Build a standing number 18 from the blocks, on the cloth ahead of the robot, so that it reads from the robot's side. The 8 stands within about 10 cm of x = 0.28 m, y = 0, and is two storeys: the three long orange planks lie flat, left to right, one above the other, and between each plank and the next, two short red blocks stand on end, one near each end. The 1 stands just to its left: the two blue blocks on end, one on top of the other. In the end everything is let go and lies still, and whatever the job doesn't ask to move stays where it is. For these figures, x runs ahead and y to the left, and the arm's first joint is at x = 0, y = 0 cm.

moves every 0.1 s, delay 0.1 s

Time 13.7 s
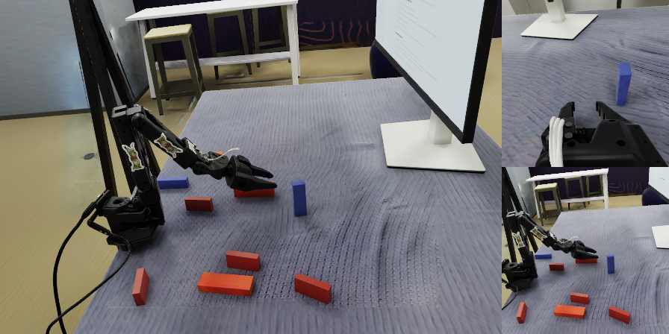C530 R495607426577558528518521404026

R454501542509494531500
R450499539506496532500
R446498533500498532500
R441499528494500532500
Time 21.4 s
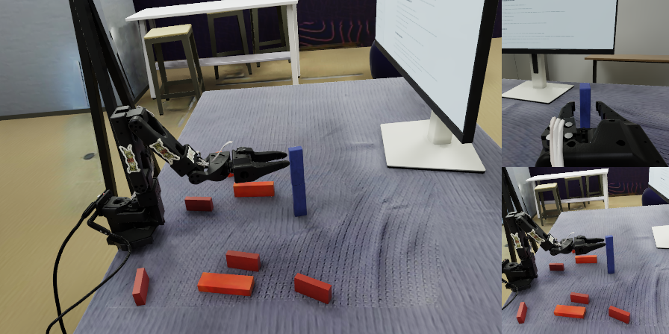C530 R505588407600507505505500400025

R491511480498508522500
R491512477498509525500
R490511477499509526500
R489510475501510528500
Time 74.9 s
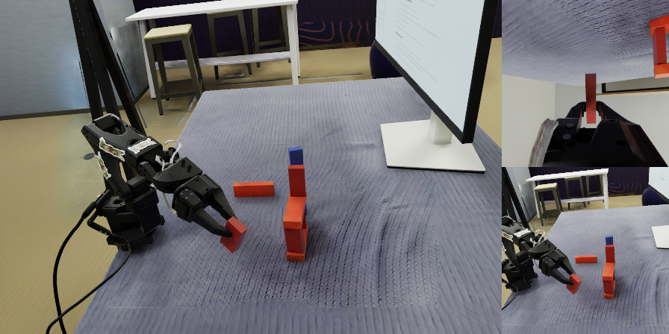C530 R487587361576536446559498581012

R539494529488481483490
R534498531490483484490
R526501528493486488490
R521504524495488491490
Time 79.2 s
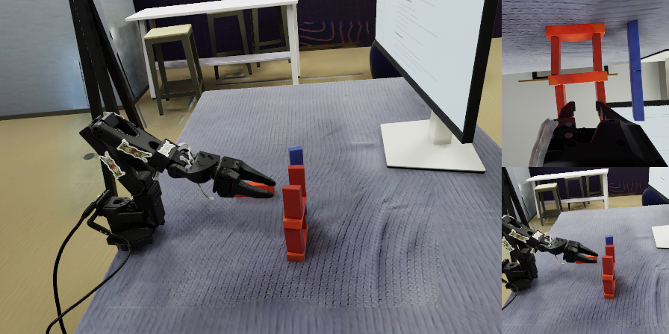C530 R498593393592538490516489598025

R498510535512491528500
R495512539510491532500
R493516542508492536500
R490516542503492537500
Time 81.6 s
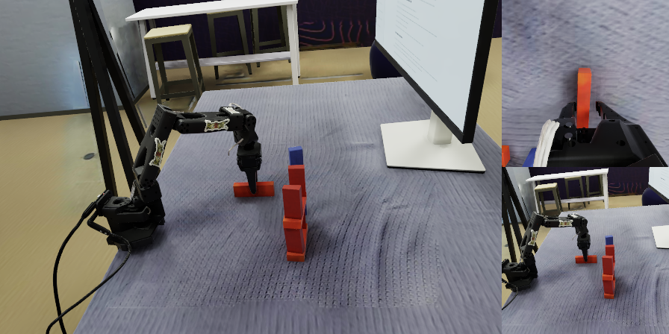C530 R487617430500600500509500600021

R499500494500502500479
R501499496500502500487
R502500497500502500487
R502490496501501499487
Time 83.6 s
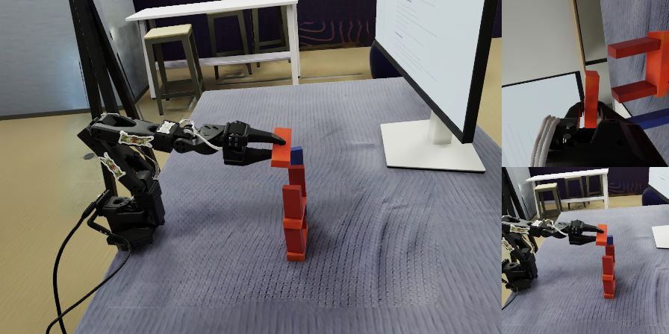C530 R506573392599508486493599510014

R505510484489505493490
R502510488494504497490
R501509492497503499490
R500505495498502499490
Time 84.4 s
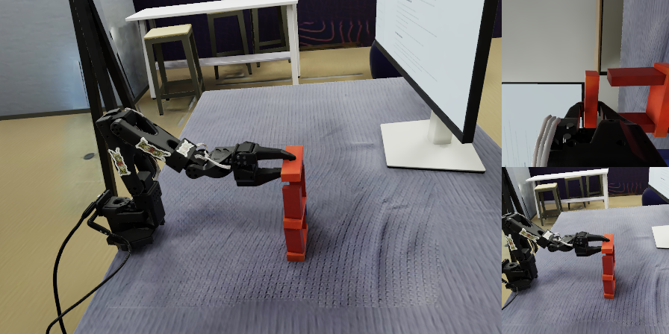C530 R508577388598499482501600500014

R499500496
R499500498
hold
hold
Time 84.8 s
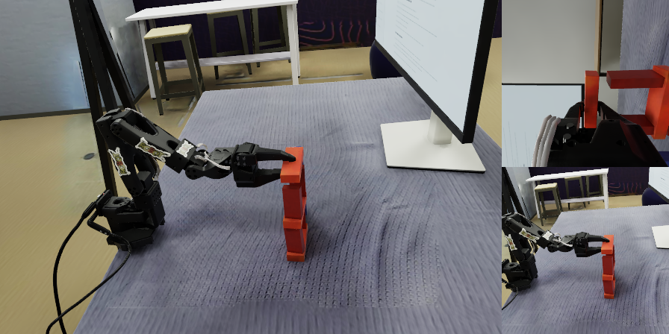C530 R508578387598500481500600500014

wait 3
R500504498499501500490
R500508497498501501490
R500510498
R500507500
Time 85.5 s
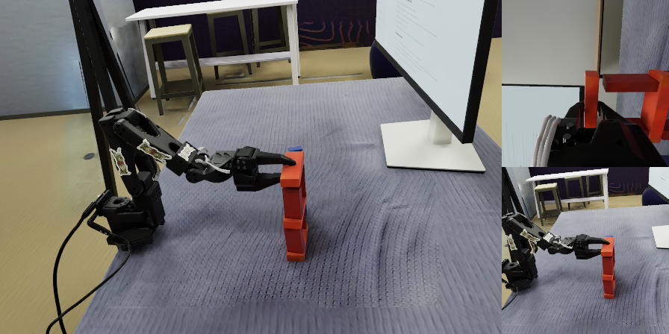C530 R508580386598499480500600498014

R500506500
R500504500
R500503500500500500519
R500502500500500500519
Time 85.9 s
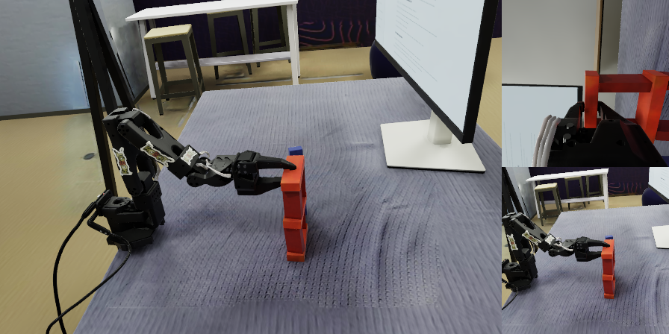C530 R508581386598499480501600498016

R500502500500500501516
R499502500
hold
hold
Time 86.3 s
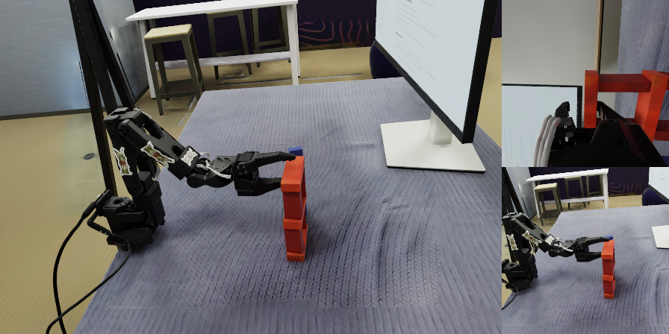C530 R508581387598499480501600498032

hold
hold
R500502500
R500505500
R494504502
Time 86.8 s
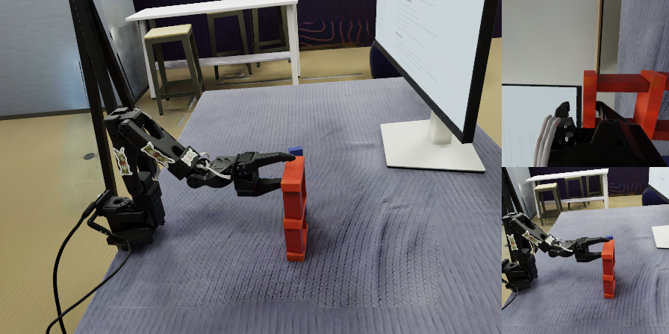C530 R508582386598499480501600498032

R487502503
R480498504
R476496506
R477497506500500498500
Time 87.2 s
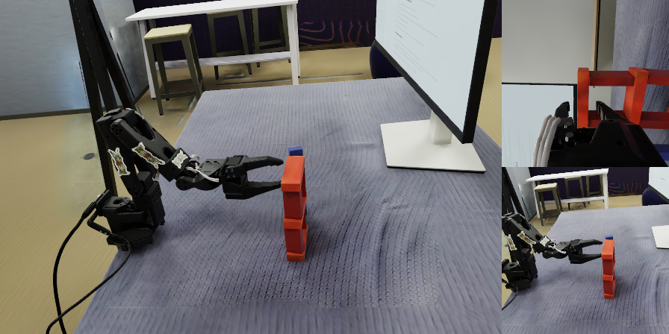C530 R500583388598499480500600498032

R479497505
R486498504
R491498502
R496499501
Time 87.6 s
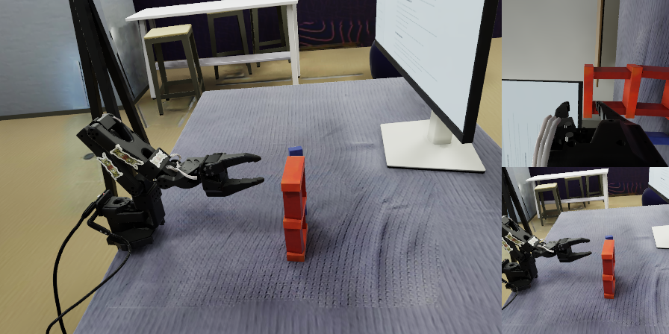C530 R494582389598498480501600498032

hold
hold
hold
hold
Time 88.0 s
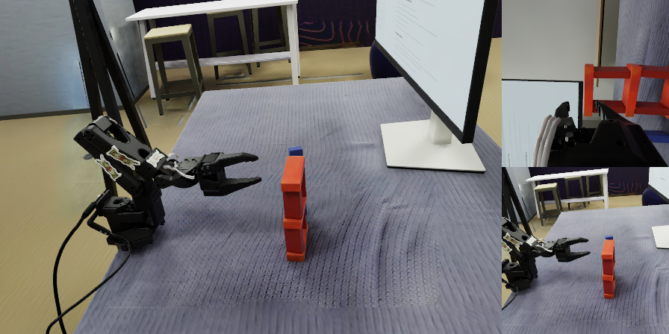C530 R493581389598498480502600497032

hold
hold
hold
hold
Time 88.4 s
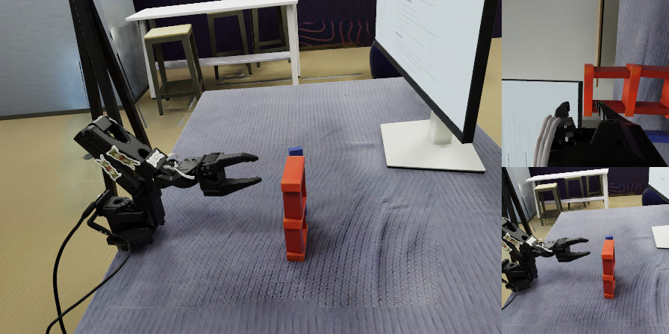C530 R493582389598498480501600498032

hold
hold
hold
hold
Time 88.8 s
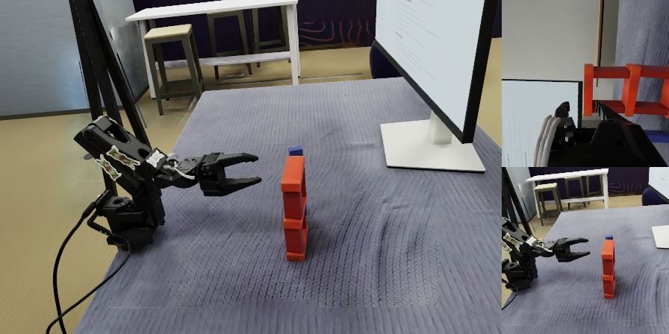C530 R493582389598498480501600498032

hold
hold
hold
hold
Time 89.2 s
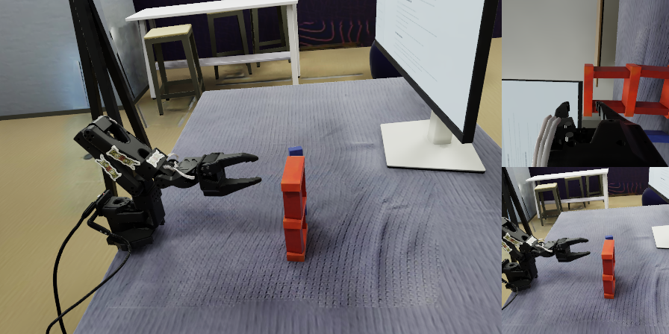C530 R493582389598498480501600498032

done
